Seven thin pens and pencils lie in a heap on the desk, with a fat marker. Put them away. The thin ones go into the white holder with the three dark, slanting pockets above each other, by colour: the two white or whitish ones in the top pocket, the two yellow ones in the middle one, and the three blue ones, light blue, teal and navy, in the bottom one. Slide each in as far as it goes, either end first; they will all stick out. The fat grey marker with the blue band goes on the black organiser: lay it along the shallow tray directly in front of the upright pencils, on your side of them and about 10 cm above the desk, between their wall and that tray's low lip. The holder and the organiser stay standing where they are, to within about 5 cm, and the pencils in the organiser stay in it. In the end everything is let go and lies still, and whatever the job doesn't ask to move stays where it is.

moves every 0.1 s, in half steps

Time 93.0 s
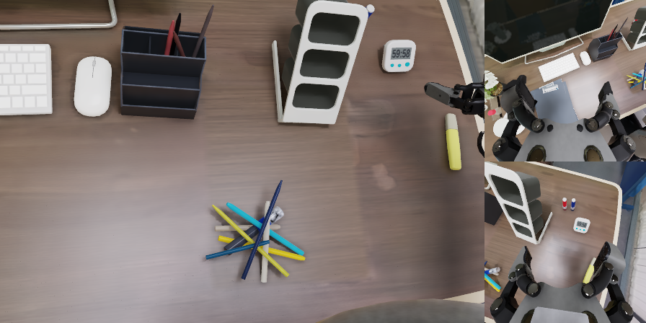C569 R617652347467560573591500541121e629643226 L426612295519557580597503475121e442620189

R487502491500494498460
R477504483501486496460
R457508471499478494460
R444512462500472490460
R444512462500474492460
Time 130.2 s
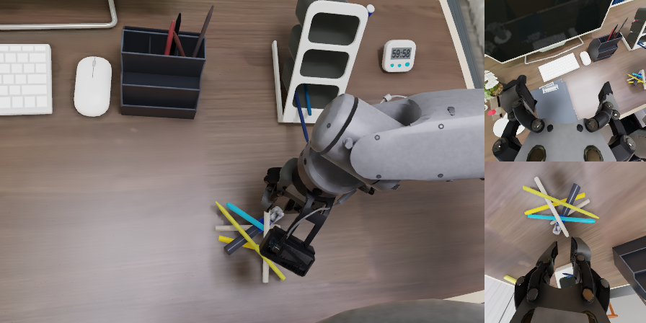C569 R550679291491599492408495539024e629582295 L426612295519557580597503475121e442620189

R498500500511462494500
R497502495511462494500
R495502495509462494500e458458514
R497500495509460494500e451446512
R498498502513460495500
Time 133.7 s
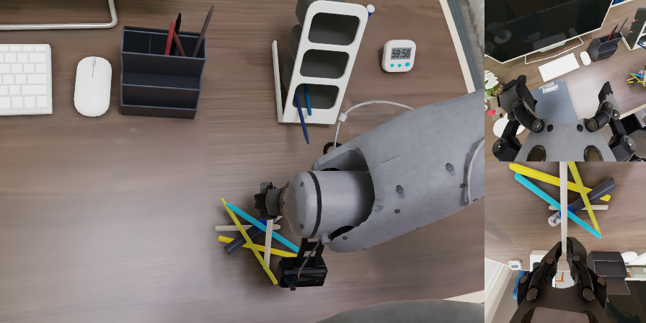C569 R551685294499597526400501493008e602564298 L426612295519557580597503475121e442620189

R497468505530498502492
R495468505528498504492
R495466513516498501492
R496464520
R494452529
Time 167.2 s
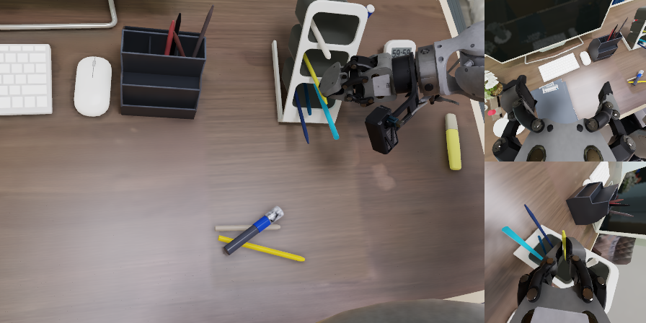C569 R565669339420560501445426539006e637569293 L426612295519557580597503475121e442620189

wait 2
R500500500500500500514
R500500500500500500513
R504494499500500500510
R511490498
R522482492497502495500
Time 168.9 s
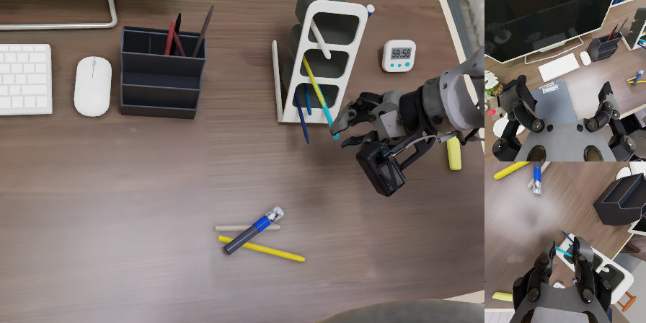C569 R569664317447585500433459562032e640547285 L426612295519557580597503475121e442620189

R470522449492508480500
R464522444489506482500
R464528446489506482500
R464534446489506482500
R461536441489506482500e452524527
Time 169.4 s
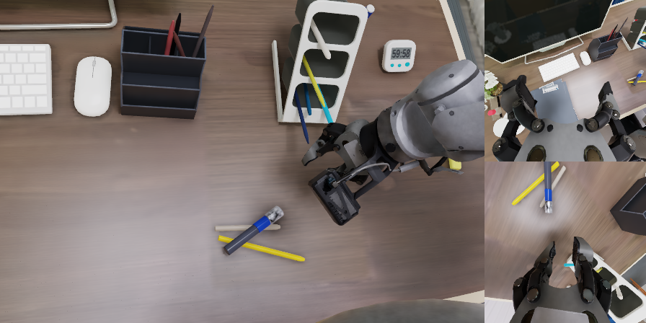C569 R561672304464593496434477571032e628547290 L426612295519557580597503475121e442620189

R460540443491506482500e450532527
R458542445491504484500
R463542450491504484500
R475528471496502491500
R480524478497502493500
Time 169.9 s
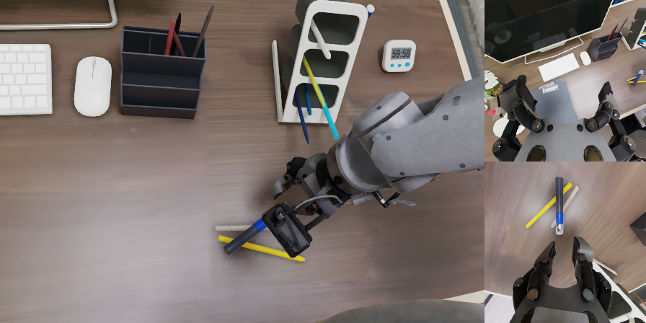C569 R553681293476597491435491576032e616554295 L426612295519557580597503475121e442620189

R486524481496504491500
R484524478496502491500
R489520484497502493500
R490516488499502494500
R491512492499502496500
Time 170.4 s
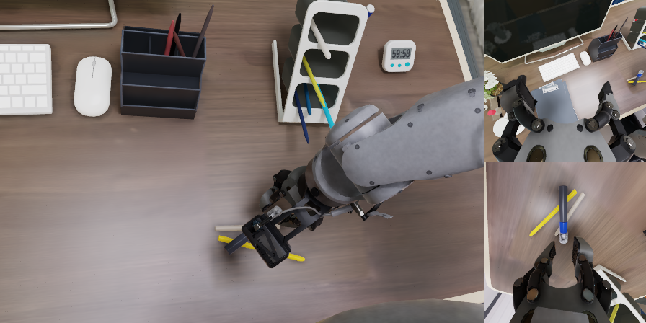C569 R550686289482598489437497578032e610558297 L426612295519557580597503475121e442620189

R491510492498502498500e495516503
R495510493499502496500e497516504
R494510491
R493510493498502498500
R497508495
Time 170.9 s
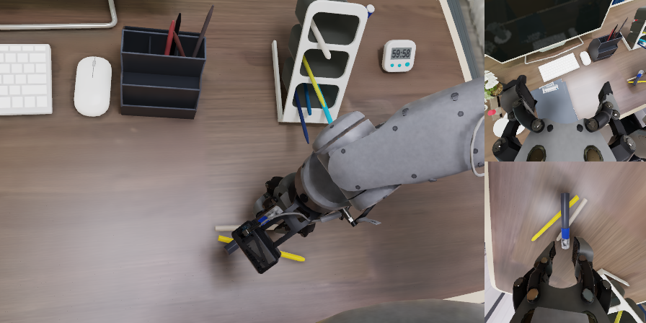C569 R549688286484598487438500579032e608561298 L426612295519557580597503475121e442620189

hold
hold
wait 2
R500510502
R498522500
R498538498500500498500
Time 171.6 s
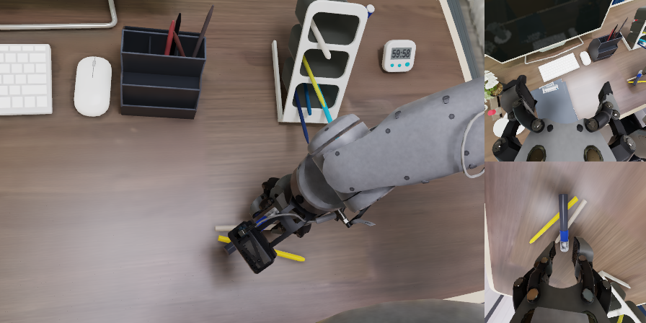C569 R548690287484598488438500579032e607563298 L426612295519557580597503475121e442620189

R499548496
R501544496
R501536496
R502522498
R502514498
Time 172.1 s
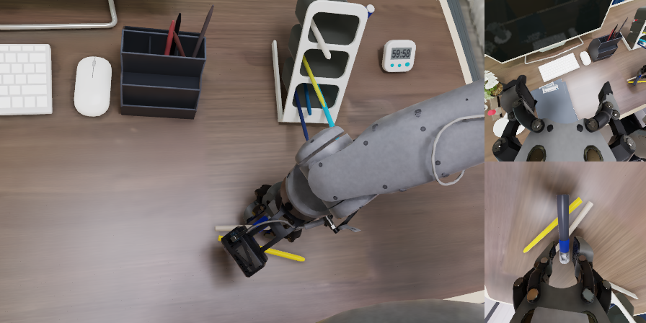C569 R548699286485598488438500579032e604570299 L426612295519557580597503475121e442620189

R502506498500500498468
R502502498500500498467
R500502500500500500480e508506502
R502502500500500500483e510506500
R502502498500500500483
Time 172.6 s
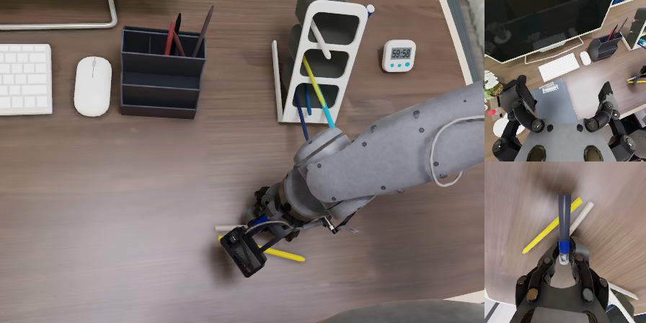C569 R548700286485598488438500579018e604571299 L426612295519557580597503475121e442620189

R502500498500500500483
R502494500
R502490500
R497474504502502500490
R494460509504504501490
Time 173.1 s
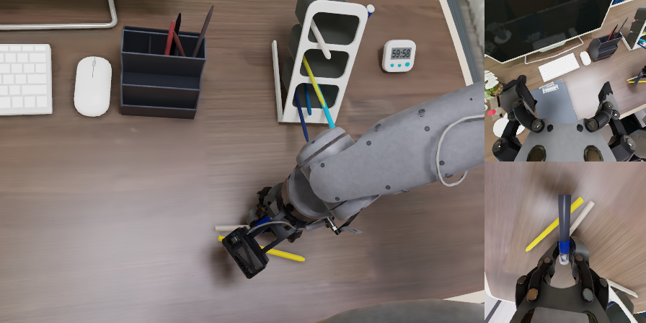C569 R548697286486598488439500579018e605569299 L426612295519557580597503475121e442620189

R481450523509508504490
R471446535513510505490
R471456531511508504490
R476466526509506504490e511490498
R487482512e512500500
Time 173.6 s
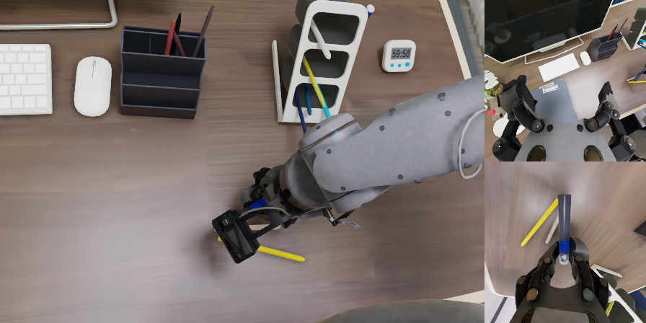C569 R543687292483598498445492583018e606564298 L426612295519557580597503475121e442620189

R493492505
hold
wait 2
R489498512504504501490
R479498524507508504490
R461496539513512505490
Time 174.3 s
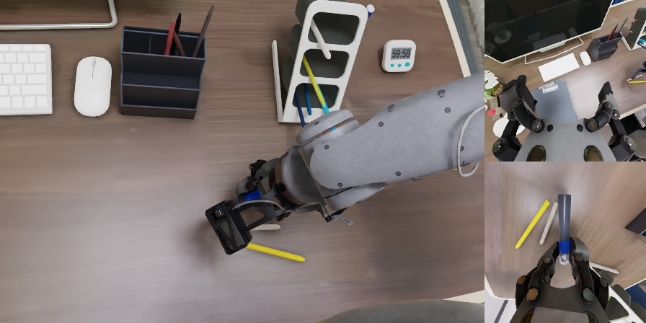C569 R540687295481598501447489584018e607564298 L426612295519557580597503475121e442620189

R452494547517516506490
R450494543515514505490
R453488541513512505490
R452482547515514505490e484516501
R449478551517516506490e484516501
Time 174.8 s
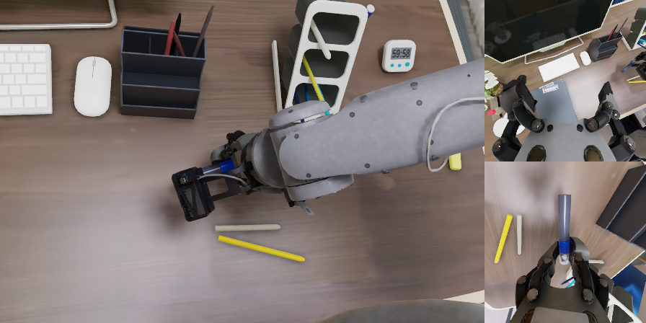C569 R528683309478595520462472588018e601567298 L426612295519557580597503475121e442620189

R452474547517516507490
R452468545517514507490
R454466544517514506490
R449452553521518506490
R443438562525520509490
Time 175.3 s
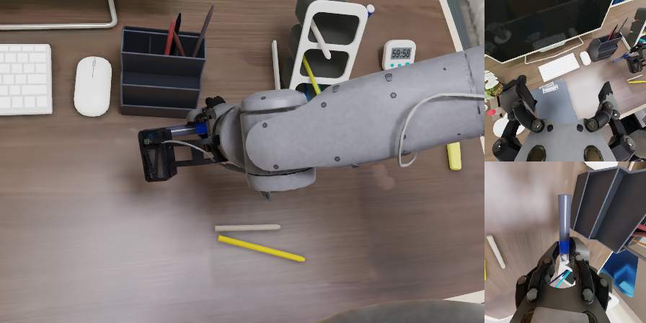C569 R516674323478589540478455587018e594568297 L426612295519557580597503475121e442620189

R440436565527522509490e463502492
R442442564527522509490e459512490
R451476549519518508490
R467506534513512505490
R482514521508506502490
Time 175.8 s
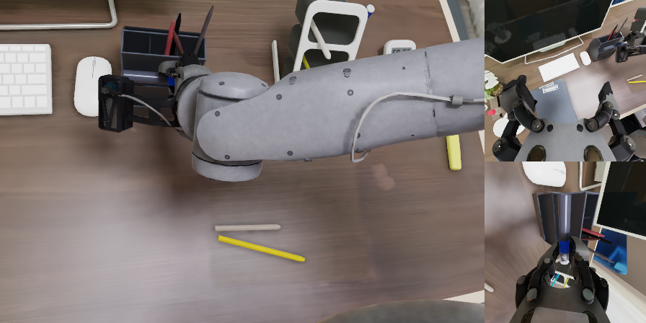C569 R506666337480579559495439579018e585571295 L426612295519557580597503475121e442620189

R493520513
R498520512
R500522508e504530501
R499518506e506528501
R501518504
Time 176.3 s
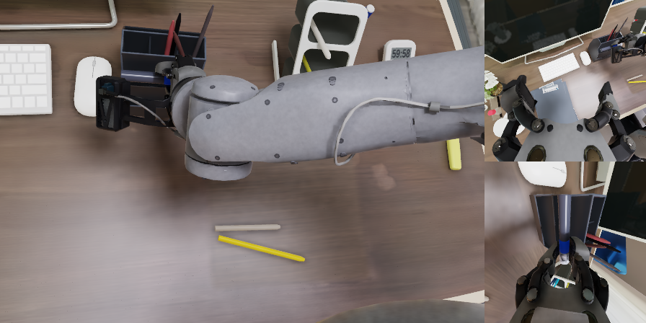C569 R505670339481578559494439579018e584577295 L426612295519557580597503475121e442620189

R501510506
R501510506
R499512506
R501512504
R500506502
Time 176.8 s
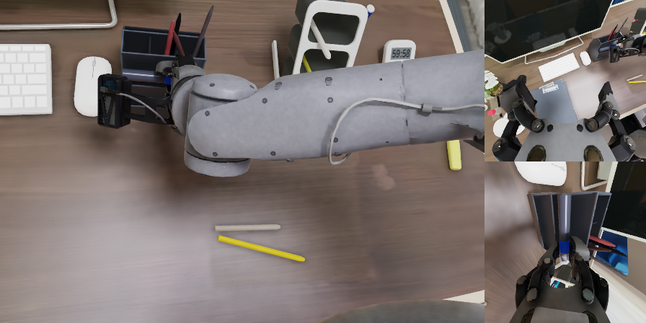C569 R505673341481578559495439579018e584579294 L426612295519557580597503475121e442620189

Re504510501
Re504510501
hold
hold
hold
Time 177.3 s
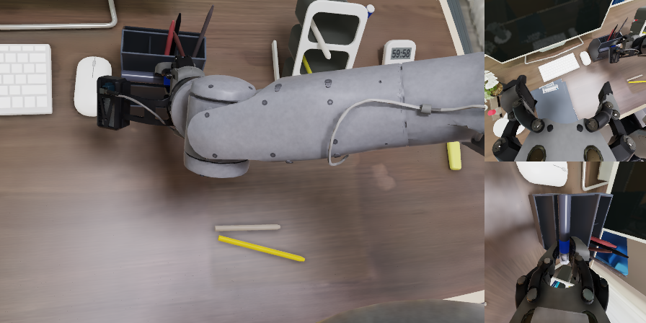C569 R505673341481578559495439579018e584580294 L426612295519557580597503475121e442620189

hold
R502502502
R503504505
R501506504
R500506502
R500504500500500500514
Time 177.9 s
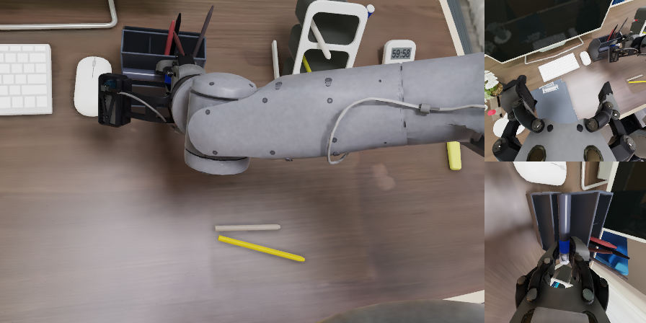C569 R505673342481578559495439579018e585580294 L426612295519557580597503475121e442620189

R500502498500500500506
hold
hold
hold
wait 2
R501494496
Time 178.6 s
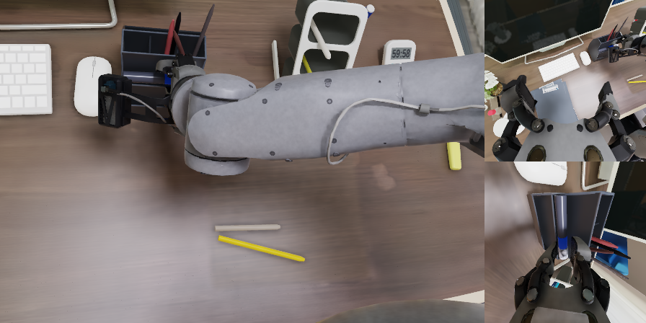C569 R505674341481578559495439579024e585580295 L426612295519557580597503475121e442620189

R500488490
R505474475498500502500
R512464460493502503500e533484511
R524470450491504504500e546488513
R534482444489504506500
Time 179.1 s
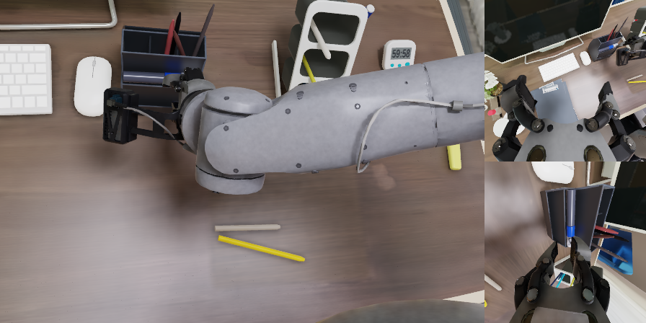C569 R509669331480581556497443582024e591578296 L426612295519557580597503475121e442620189

R540490445487504505500
R543496448487504505500
R547502448487504505500
R551506447485504505500
R535502466489504502500
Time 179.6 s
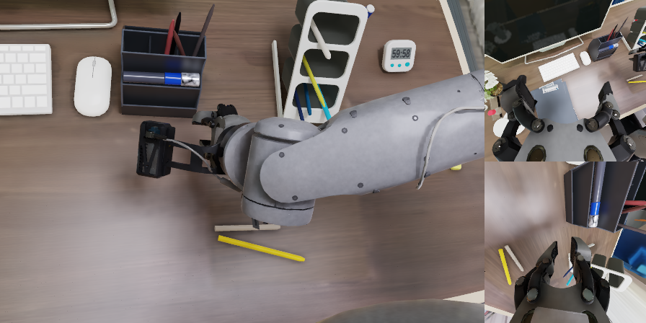C569 R520670317478586546501453588024e603577298 L426612295519557580597503475121e442620189

R535504468491504504500
R541508457489506506500e551518500
R551514447485506505500e562524498
R534512462489504504500
R535512466489504504500
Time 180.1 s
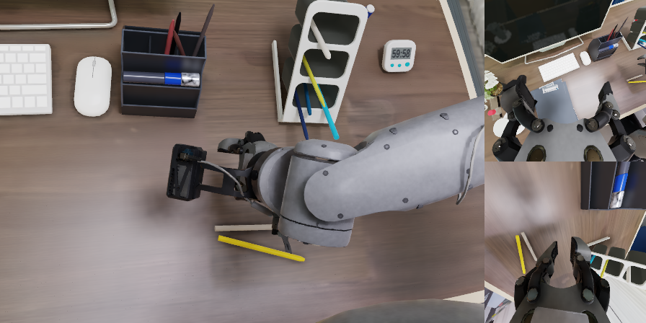C569 R529672307477589539506461592024e614580298 L426612295519557580597503475121e442620189

R543516458487504505500
R553522450485506505500
R540516463487504502500
R538518465487504504500
R543520458487506505500
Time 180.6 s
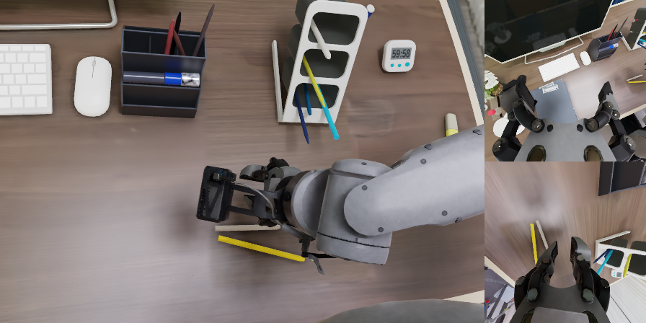C569 R538676297474592530511472595024e625583296 L426612295519557580597503475121e442620189

R555526450483506505500
R538518465487504504500e549522481
R539522467487506502500e549524477
R543526458485506505500
R548528453482506507500
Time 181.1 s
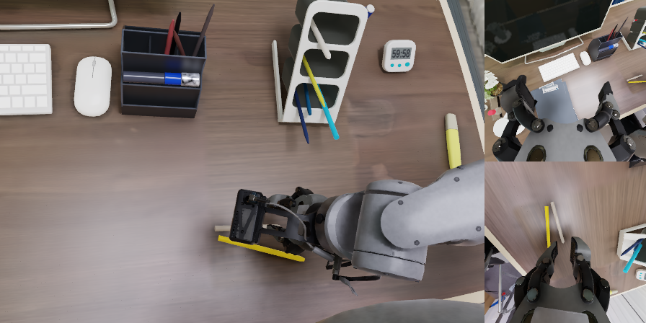C569 R549682286470594519515485598024e637588291 L426612295519557580597503475121e442620189

R538522465487504504500
R530522471489504502500
R525522477489504502500
R525522477489504502500
R520518482491504502500
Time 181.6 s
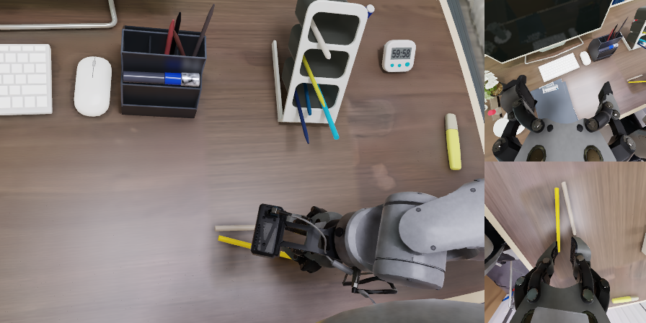C569 R555687280468594512519494598024e645590287 L426612295519557580597503475121e442620189

R518514483494502501500
R513512486496502501500
R510510490496502501500
R510508490
R510508492496500501500
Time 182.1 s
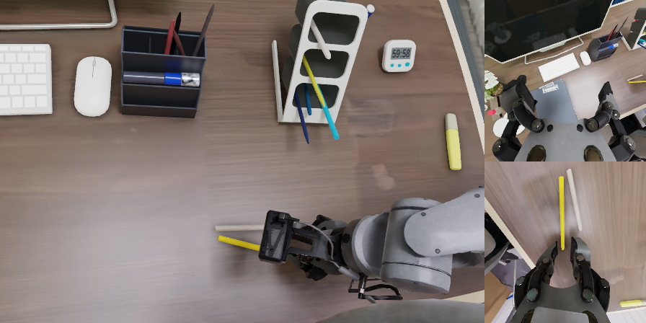C569 R558689277468594509520498598024e648591285 L426612295519557580597503475121e442620189

R510508490e515508487
R509508494496502501500
R505504497
hold
hold
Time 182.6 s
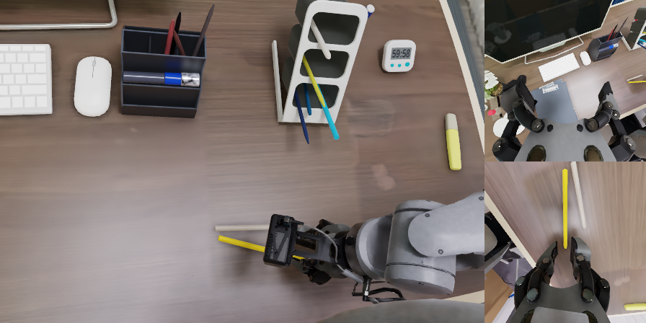C569 R559691275467594506520500598024e650592283 L426612295519557580597503475121e442620189

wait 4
R498510500
R496522501
R494536499
R492546498
R495542497
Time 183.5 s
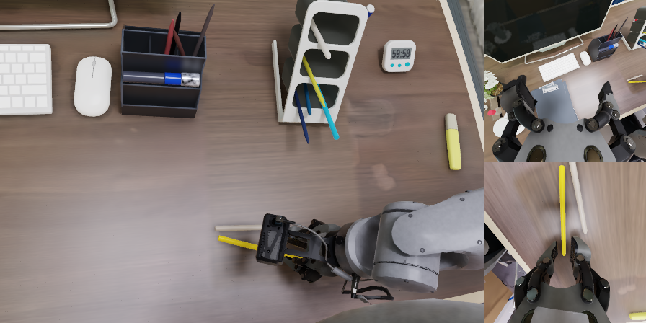C569 R558698276466594507521501598024e647596283 L426612295519557580597503475121e442620189

R497534495
R497522495
R499514496
R498506498502500498476
R500504498502500498476
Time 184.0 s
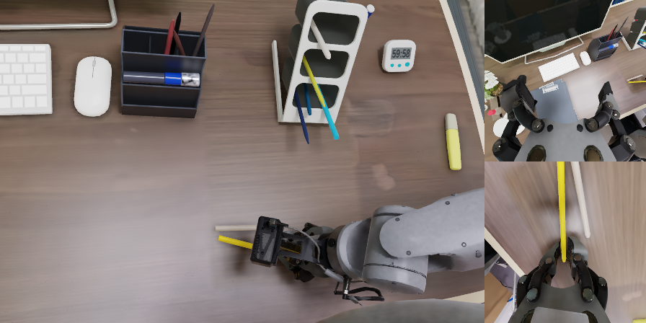C569 R557701276467594507521500598012e645598284 L426612295519557580597503475121e442620189

R501502496500498500488
R501502496500498500493
R501502496500498500493
R503502496500500500493
R503496496
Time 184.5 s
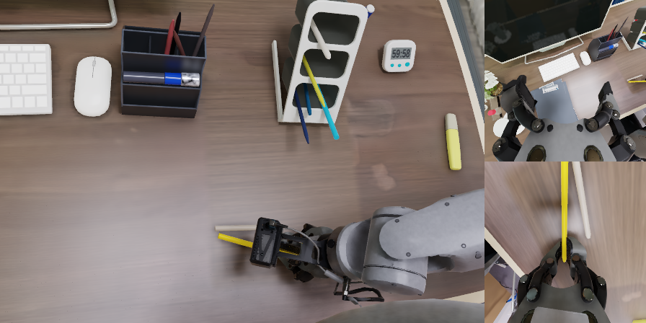C569 R557701276466594507520500598008e646598283 L426612295519557580597503475121e442620189

R501488496
R502472502498502500493
R500458510496506501493
R502440523491516504493e537482481
R504432531489522506493e546480473
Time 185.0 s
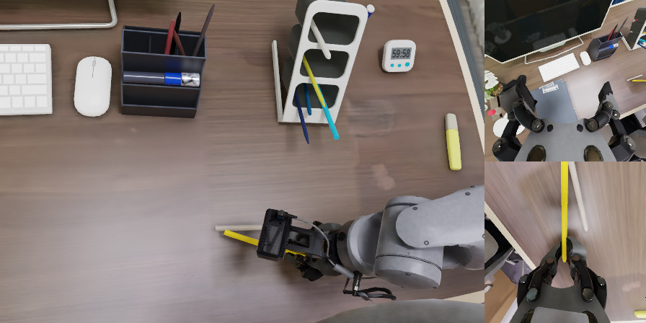C569 R558693276467594503527506596008e650595282 L426612295519557580597503475121e442620189

R504442531491520506493
R501456525495514505493
R501476516498506502493
R498490510
R499496506
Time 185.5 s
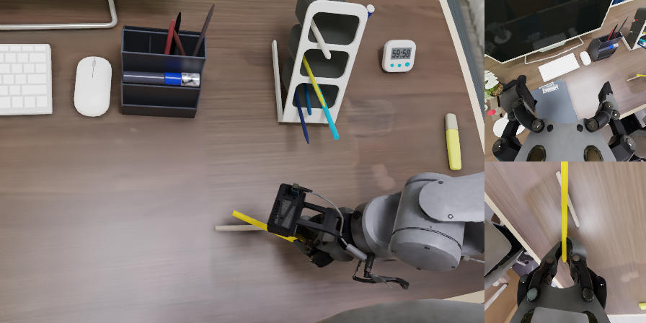C569 R559686280465594502534511593008e654592279 L426612295519557580597503475121e442620189

R499496506
R497496505
R497496505
R499498504
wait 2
R504486511498506502493
R510474522493512503493
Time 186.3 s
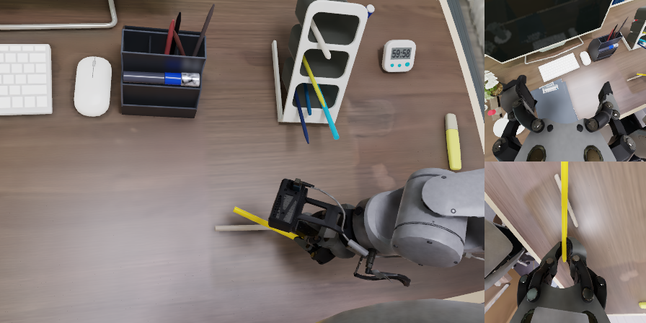C569 R559685281465594501536512593008e655592279 L426612295519557580597503475121e442620189

R518452542487524505493
R525436556482532507493
R527432567482534507493
R528436565482534507493
R526440562482534507493
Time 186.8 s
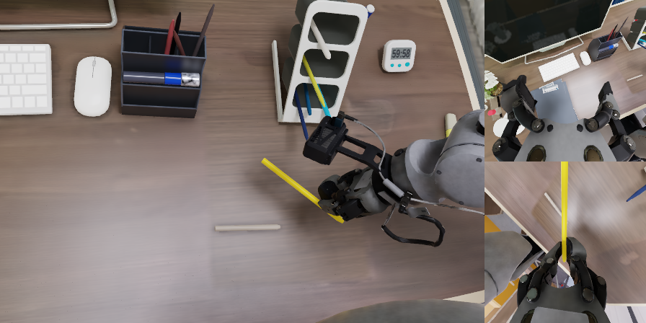C569 R565669293459591494558531575008e663585272 L426612295519557580597503475121e442620189

R525444560480534506493
R525450558480534506493
R525454558483534505493e511500484
R523462556481536504493e509504487
R520468551478536506493
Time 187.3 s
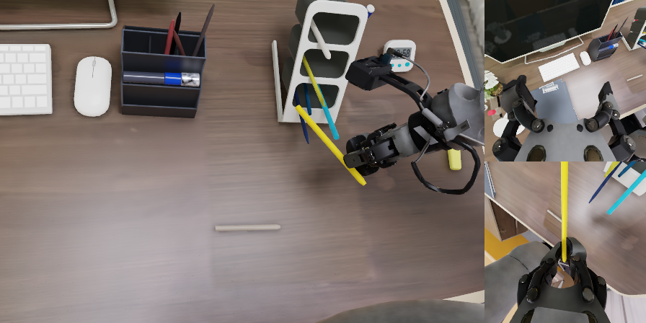C569 R570658306452587492574545550008e666583269 L426612295519557580597503475121e442620189

R520480543478534506493
R518486540480534506493
R515494536478534506493
R514498533478534506493
R510502531478534506493
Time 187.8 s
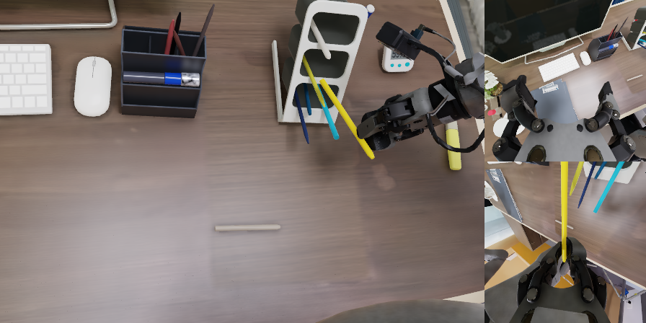C569 R574654315444582490581557516008e666584268 L426612295519557580597503475121e442620189

R511504529478534506493
R509508524478534506493
R508508522478534506493
R507514526481530504493
R506518530483526505493
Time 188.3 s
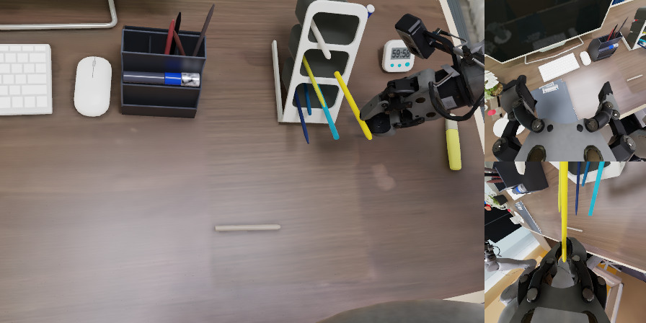C569 R576655323436577493576561478008e666586268 L426612295519557580597503475121e442620189

R502528539489514502493e482526517
R501538547496506499493e472530527
R498542551
R498542549
R498528530
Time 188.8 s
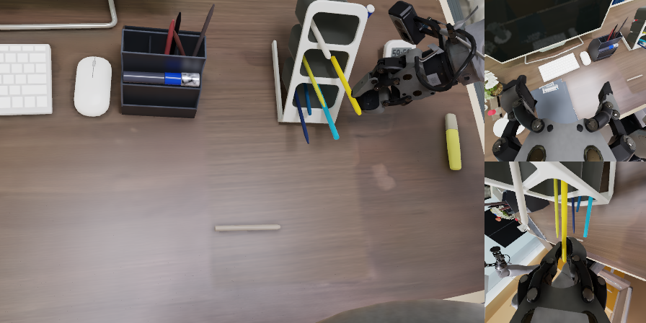C569 R577663335436576495574561472008e659591274 L426612295519557580597503475121e442620189

R498528522
R500528522
R502530523
R501526516
R500522512
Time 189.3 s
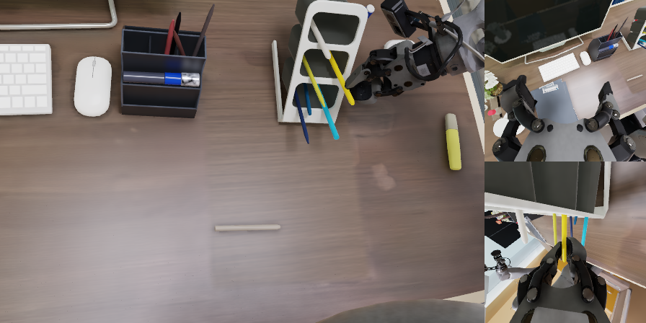C569 R577668342435576495574561472008e655593278 L426612295519557580597503475121e442620189

R500518508
R500516508
R501516506
R501516506
R501516506
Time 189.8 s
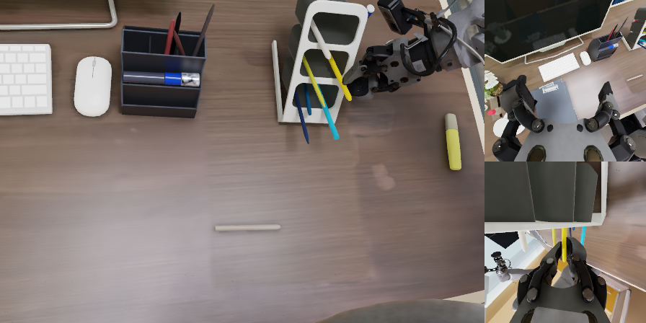C569 R577670345435576495574561472008e652594280 L426612295519557580597503475121e442620189

R499514504
R498510498
R499508496
R501506494
R501506494
R501506496
R501504496
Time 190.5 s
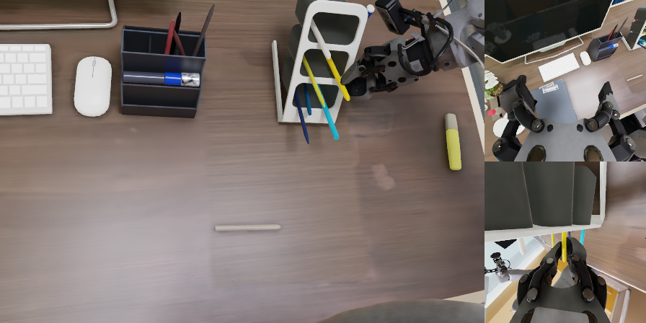C569 R577671345436576494575561472008e651595281 L426612295519557580597503475121e442620189

hold
hold
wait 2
R500500500500500500514
R500500500500500500513
R506494499500500500510
